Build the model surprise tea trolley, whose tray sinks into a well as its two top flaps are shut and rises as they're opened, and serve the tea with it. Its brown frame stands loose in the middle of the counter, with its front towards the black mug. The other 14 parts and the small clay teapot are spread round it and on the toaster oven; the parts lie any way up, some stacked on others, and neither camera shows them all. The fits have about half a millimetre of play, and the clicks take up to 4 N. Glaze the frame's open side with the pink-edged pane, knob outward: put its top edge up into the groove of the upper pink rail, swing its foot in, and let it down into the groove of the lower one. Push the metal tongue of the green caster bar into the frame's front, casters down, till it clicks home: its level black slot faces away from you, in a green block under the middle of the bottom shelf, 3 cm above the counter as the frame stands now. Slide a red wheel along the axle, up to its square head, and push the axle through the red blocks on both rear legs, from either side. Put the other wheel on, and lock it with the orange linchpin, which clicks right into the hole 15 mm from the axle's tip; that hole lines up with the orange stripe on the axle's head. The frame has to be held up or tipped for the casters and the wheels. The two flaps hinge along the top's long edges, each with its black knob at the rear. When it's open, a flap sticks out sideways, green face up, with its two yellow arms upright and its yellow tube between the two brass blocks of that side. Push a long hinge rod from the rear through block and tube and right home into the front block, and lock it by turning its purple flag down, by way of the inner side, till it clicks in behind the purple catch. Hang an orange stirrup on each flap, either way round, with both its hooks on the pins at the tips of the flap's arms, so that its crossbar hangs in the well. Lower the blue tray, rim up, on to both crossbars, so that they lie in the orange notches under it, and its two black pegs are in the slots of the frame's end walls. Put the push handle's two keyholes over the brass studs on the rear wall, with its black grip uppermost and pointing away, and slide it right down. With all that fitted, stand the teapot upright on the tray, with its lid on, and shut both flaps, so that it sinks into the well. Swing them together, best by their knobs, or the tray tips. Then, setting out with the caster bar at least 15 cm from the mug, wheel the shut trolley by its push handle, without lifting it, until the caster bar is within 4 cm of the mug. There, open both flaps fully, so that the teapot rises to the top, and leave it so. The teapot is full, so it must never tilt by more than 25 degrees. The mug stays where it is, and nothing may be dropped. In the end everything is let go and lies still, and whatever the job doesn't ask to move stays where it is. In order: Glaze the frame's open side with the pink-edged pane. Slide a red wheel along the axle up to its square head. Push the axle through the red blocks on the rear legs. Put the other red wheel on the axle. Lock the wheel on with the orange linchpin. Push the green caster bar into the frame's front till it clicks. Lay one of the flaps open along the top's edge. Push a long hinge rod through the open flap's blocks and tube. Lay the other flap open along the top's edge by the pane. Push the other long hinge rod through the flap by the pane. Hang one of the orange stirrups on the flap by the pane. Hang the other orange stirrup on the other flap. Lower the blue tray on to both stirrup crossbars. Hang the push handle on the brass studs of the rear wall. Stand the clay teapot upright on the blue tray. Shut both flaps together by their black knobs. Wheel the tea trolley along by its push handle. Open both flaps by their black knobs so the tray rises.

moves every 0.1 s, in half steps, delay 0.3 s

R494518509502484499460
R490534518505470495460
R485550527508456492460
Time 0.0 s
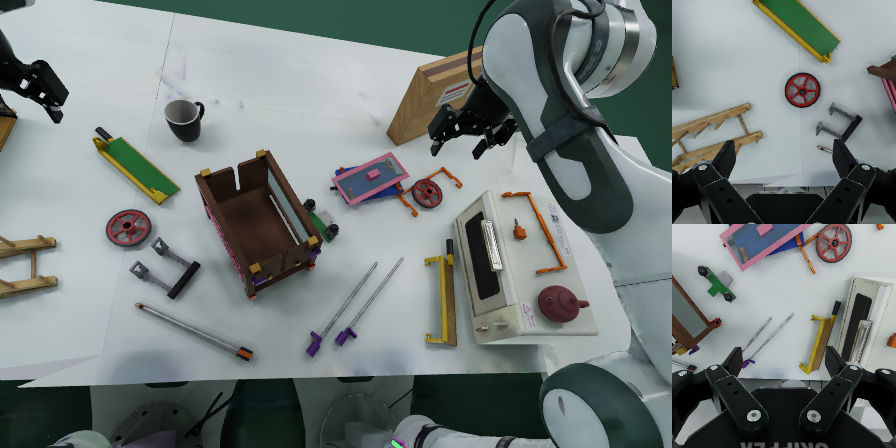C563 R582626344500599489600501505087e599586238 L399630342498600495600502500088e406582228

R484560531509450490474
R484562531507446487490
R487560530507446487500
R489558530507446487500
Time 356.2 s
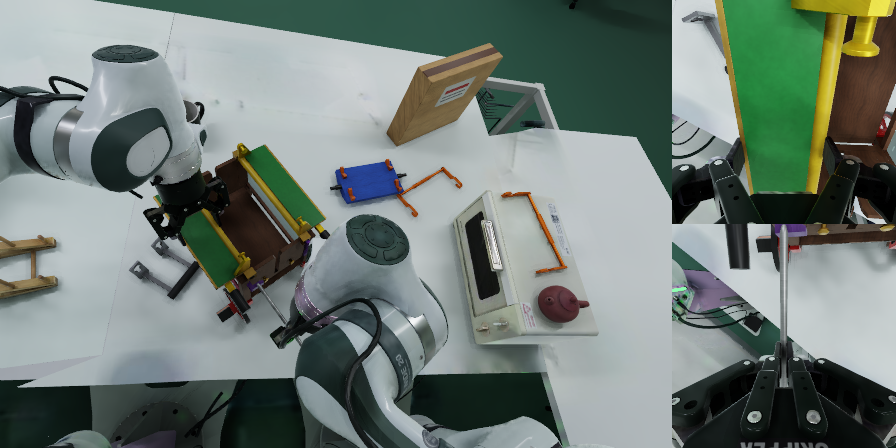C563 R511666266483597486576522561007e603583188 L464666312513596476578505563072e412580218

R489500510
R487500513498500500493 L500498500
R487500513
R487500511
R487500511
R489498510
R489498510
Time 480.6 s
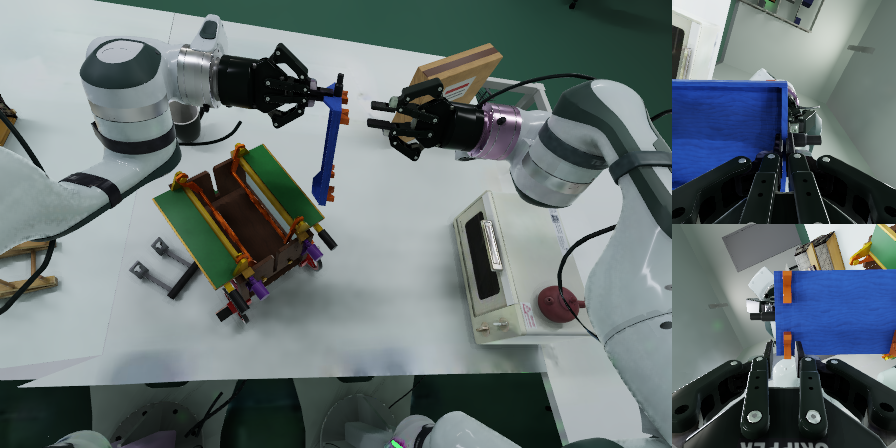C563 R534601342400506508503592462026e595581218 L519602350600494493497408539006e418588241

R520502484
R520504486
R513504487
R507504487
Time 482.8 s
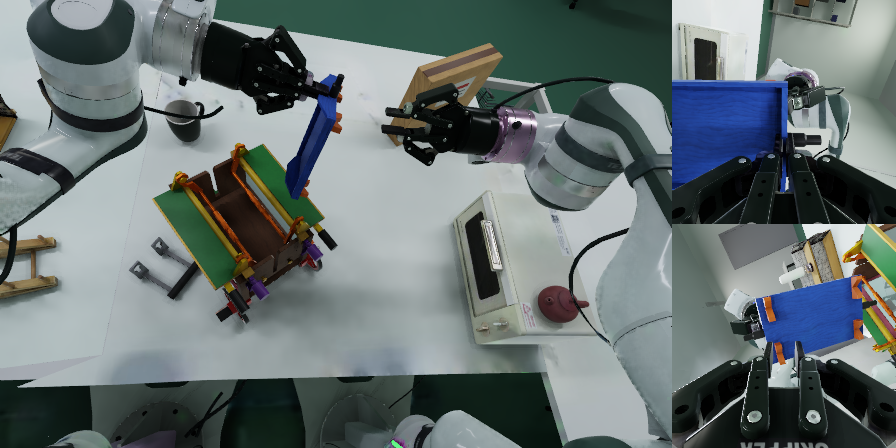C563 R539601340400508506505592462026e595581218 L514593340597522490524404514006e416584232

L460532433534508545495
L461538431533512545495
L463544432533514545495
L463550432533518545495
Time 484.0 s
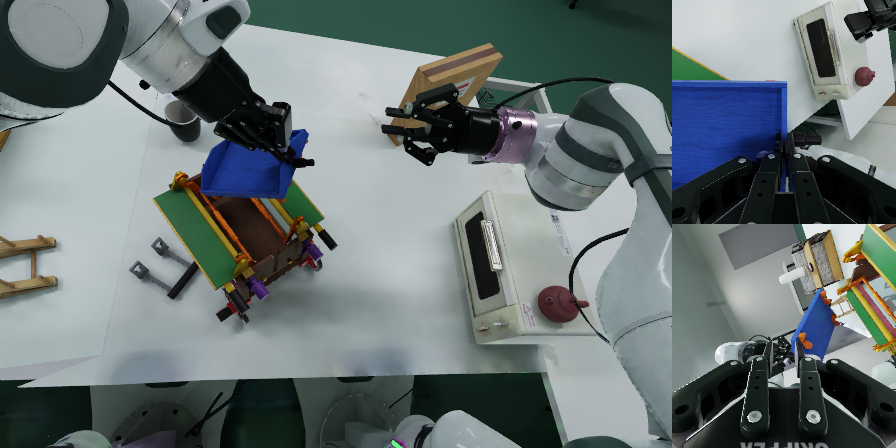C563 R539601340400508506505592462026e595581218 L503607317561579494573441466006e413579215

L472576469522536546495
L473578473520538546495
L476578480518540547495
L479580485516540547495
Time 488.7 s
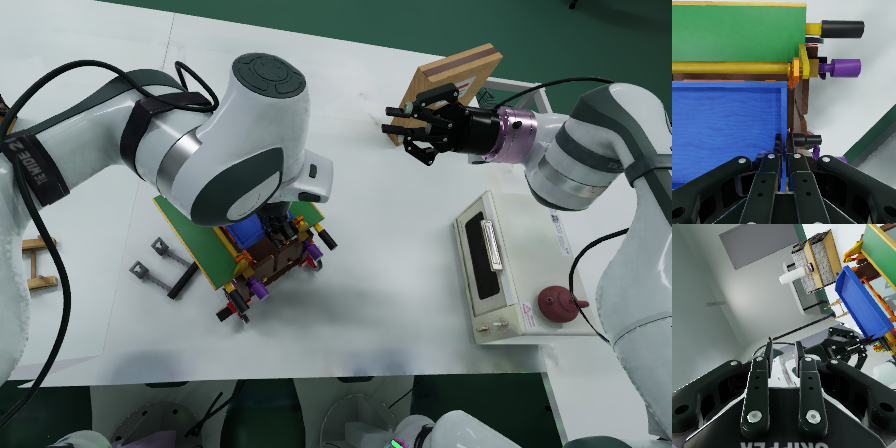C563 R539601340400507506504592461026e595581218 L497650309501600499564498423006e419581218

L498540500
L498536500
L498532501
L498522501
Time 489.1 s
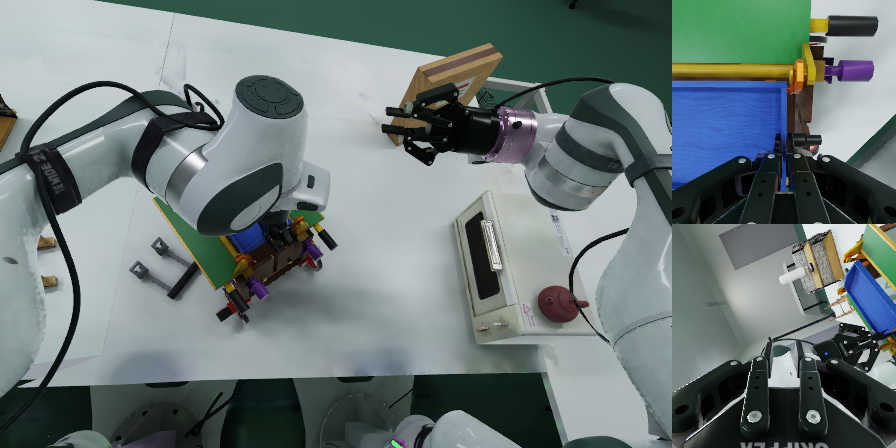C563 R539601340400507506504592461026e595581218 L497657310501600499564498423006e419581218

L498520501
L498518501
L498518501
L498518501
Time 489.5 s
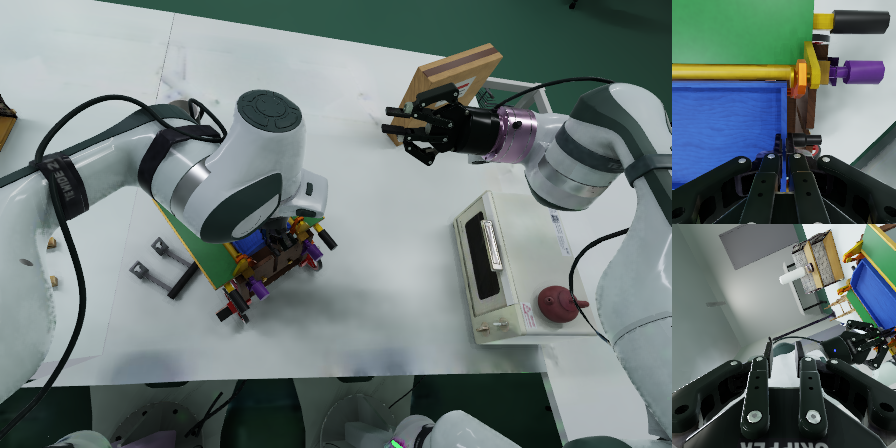C563 R539601340400507506504592461026e595581218 L497661309501600499564498423006e420581218

L498520501
L498520501
L498516501
L498512501
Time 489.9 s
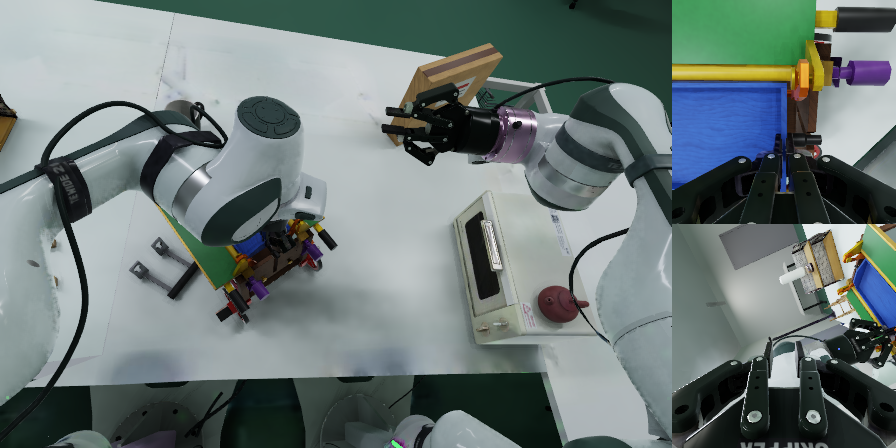C563 R539601340400507506504592461026e595581218 L497664309501600499564498423006e420581219

L498510501
L498510501
L498510501
L498510501
L498508501
L498506501
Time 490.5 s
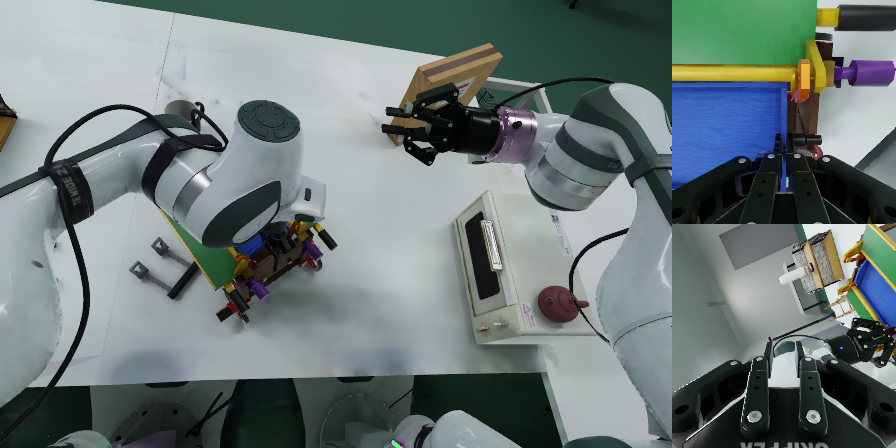C563 R539601340400507506504592461026e595581218 L497665309501600499564499423006e420581219

hold
hold
hold
L500500500500500500514
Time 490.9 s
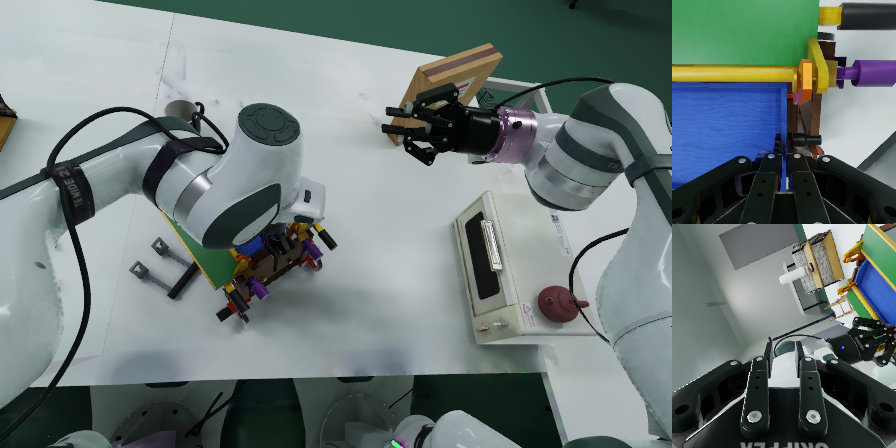C563 R539601340400507506504592461026e595581218 L497665310501600499564499423006e420581219

L500500500500500500512
L500500500500500500512
hold
hold
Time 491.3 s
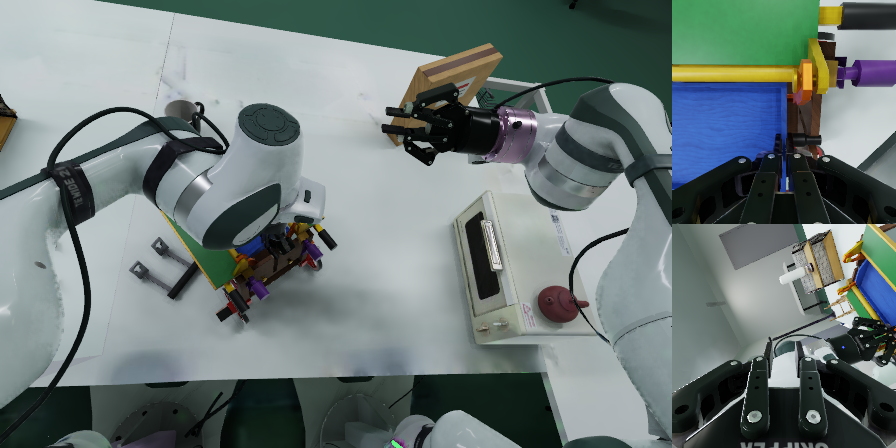C563 R539601340400507506504592461026e595581218 L497666310500600499564499423011e420581219

hold
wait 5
L500452500
L500406500
L480386497498484500500
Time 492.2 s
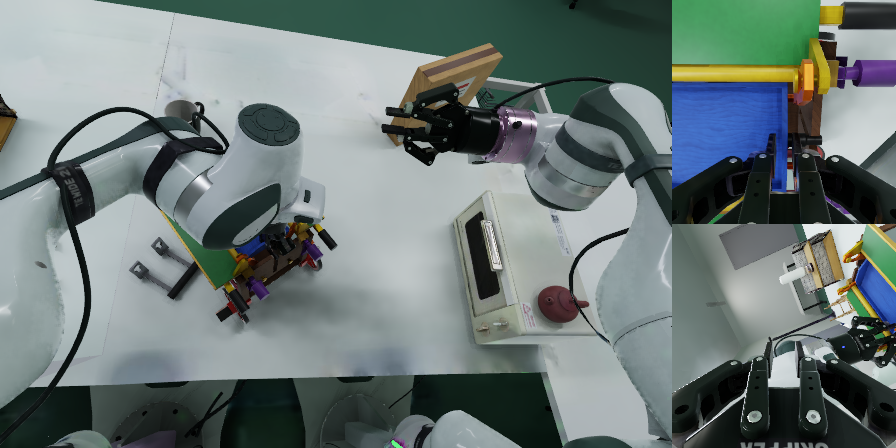C563 R539601340400507506504592461026e595581218 L497666310500600499564499423017e420581219

L457382490496470499500
L429406485496458499500
L414428480495452497500
L433454478493462496500
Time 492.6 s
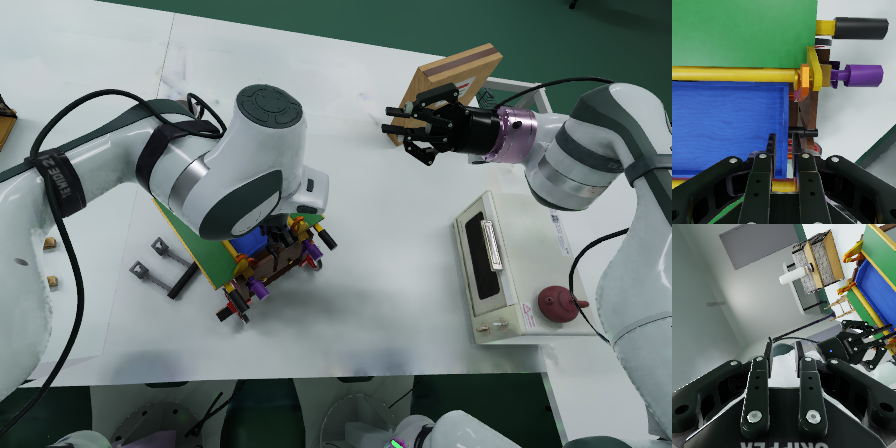C563 R539601340400507506504592461026e595581218 L496655311501600500568500426017e419581217

L431470471491460494500
L424480465491456494500
L438486467491466494500
L430488465492462492500
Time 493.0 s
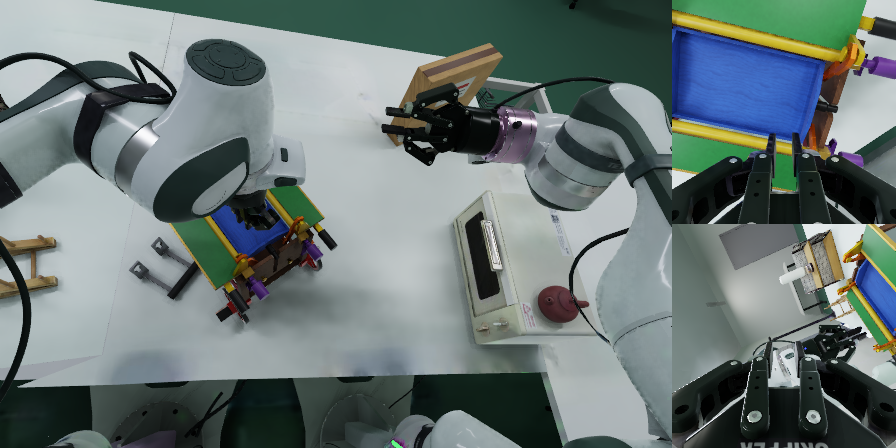C563 R539601340400507506504592461026e595581218 L486647312501600501580500440017e416580213

L422490463492458492500
L437492464494464492500
L431496463494462492500
L427502462492458492500
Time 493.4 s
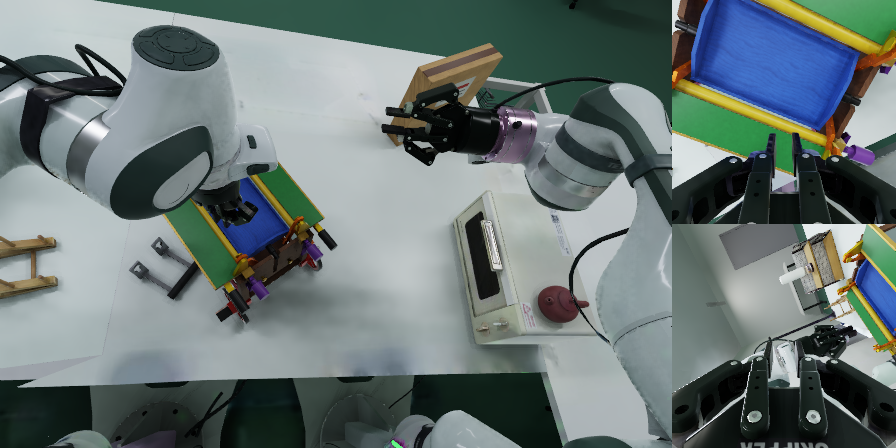C563 R539601340400507506504592461026e595581218 L476646311501600500590499456017e413579208

L442502466494466492500
L436510466494462492500
L434518468494458492500
L449514471494464490500
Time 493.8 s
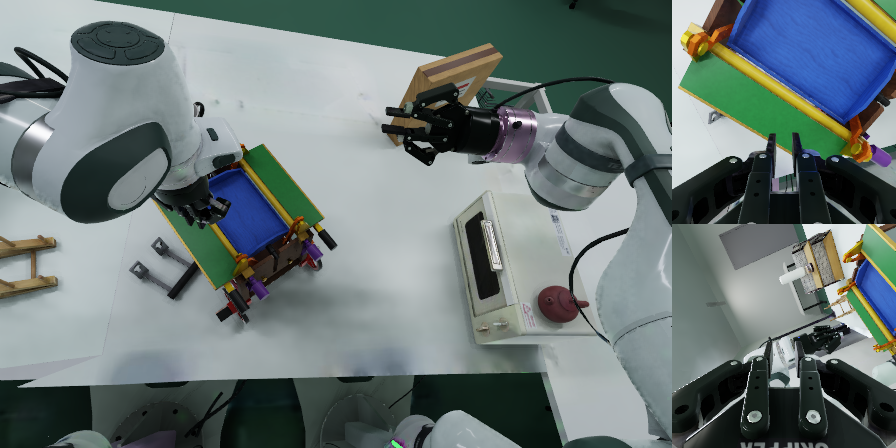C563 R539601340400507506504592461026e595581218 L465647309502600498597497474017e410579203

L446522475496462491500
L444530476496456489500
L458524480498464489500
L456534479498462489500
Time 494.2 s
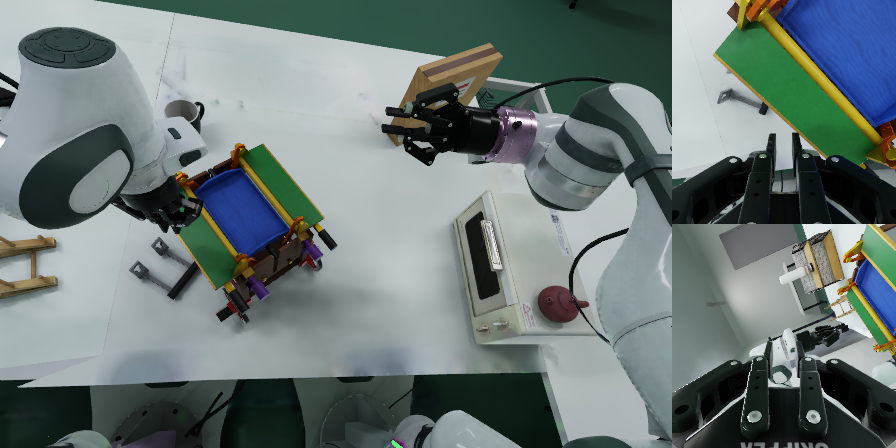C563 R539601340400507506504592461026e595581218 L454650307503600496600497492017e408579198

L456542479498458491500
L467534482498466491500
L467544482498462491500
L467552484498456491500
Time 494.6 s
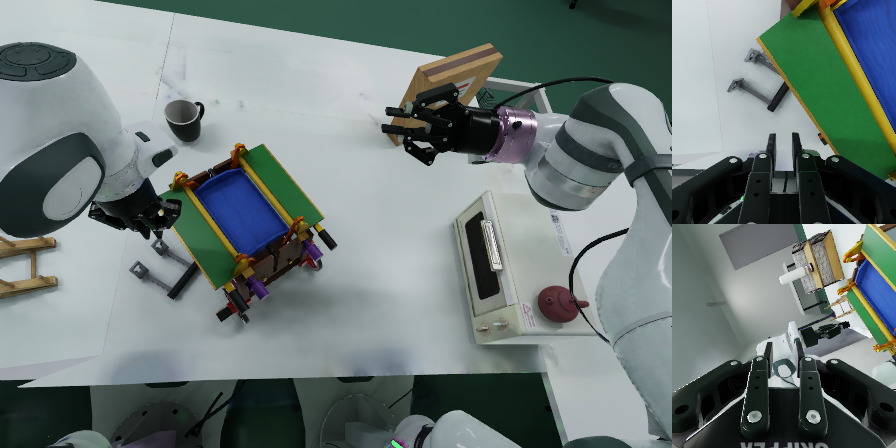C563 R539601340400507506504592461026e595581218 L446656306504600495599496511017e407579195

L475540486498464491500
L475548486498460489500
L477556486498456489500
L484542488498464491500
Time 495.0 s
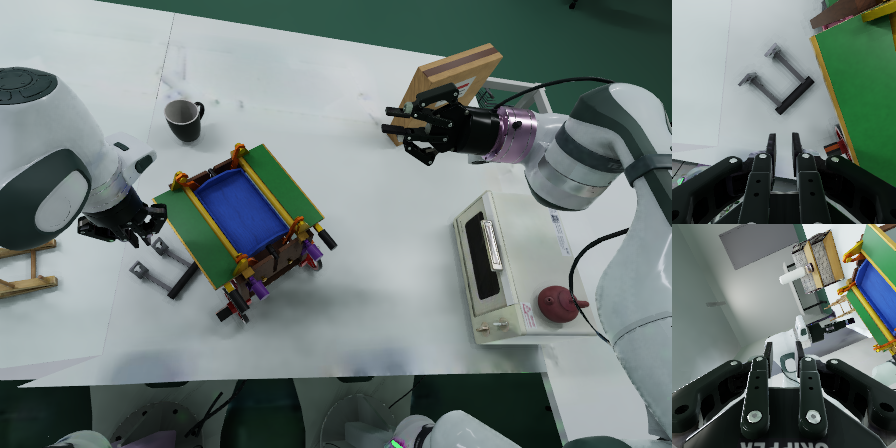C563 R539601340400507506504592461026e595581218 L439664305505600494596497529017e407579193

L485552486498462491500
L486560490498456491500
L492548492498464491500
L493558494497460493500
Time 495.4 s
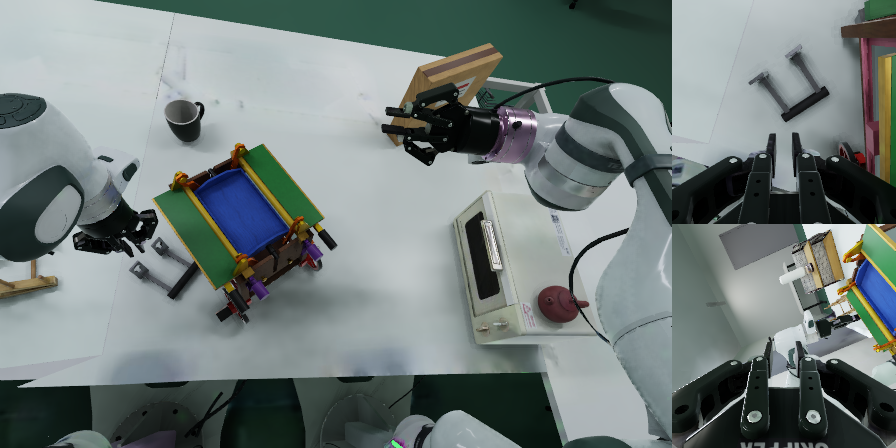C563 R539601340400507506504592461026e595581218 L434674303508599493588497548017e408579193

L495566497496456493500
L500552500497464493500
L502558500495464495500
L506554501495464495500
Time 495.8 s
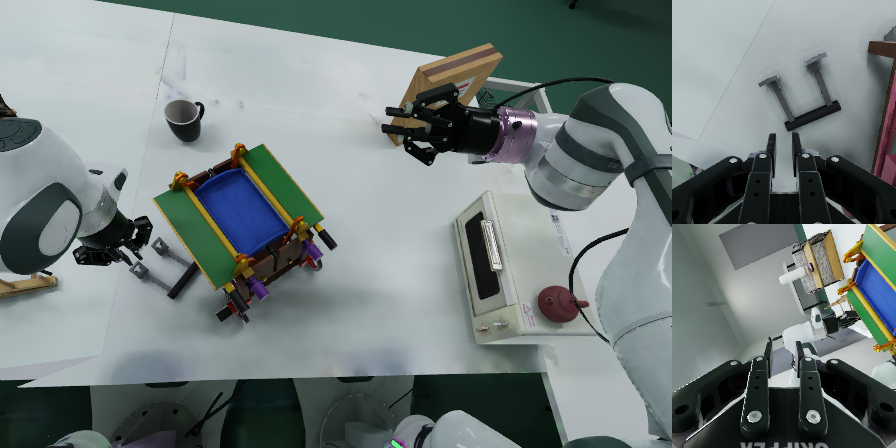C563 R539601340400507506504592461026e595581218 L431682302510599493578497562017e408579194

L508554502497464495500
L509538504497474495500
L509530504499476496500
L509524504499478496500
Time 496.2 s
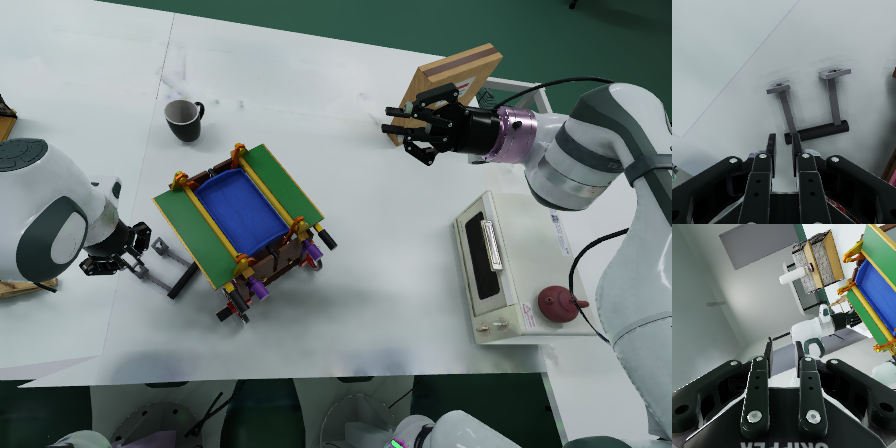C563 R539601340400507506504592461026e595581218 L429692302511599492566498575017e409579197

L509522504499480494500
L510520502499482494500
L509518504499484494500
L509516504499484496500
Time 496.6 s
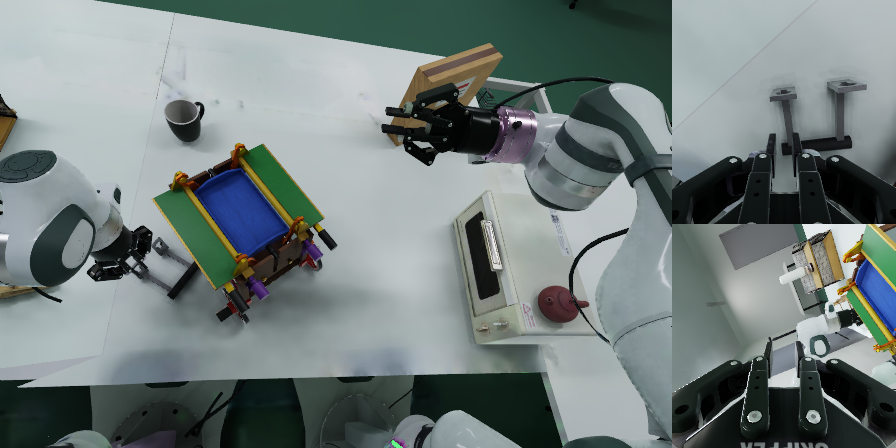C563 R539601340400507506504592461026e595581218 L429698302512599492558500581017e409579201

L511514505499484496500
L511514505499484496500
L511510505501488496500
L509504504501490496500
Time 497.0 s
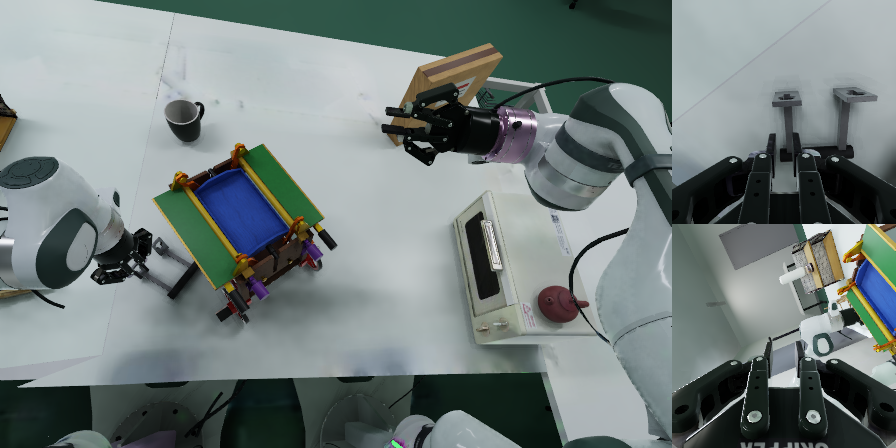C563 R539601340400507506504592461026e595581218 L429702302513599491552501585017e410579203

L509498504501494496500
L509494504501494494500
L509494506501496494500
L509494504501496494500
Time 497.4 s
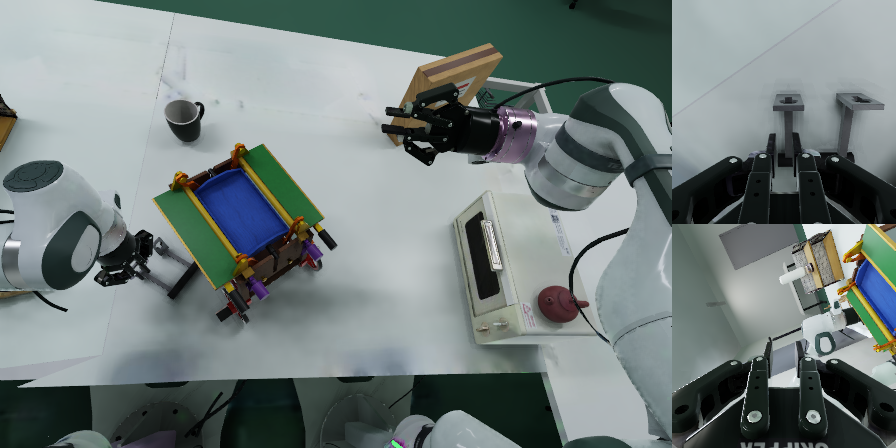C563 R539601340400507506504592461026e595581218 L429704302513599491549502587017e410579205

L507494504
L505494503
L503494503
L501496502
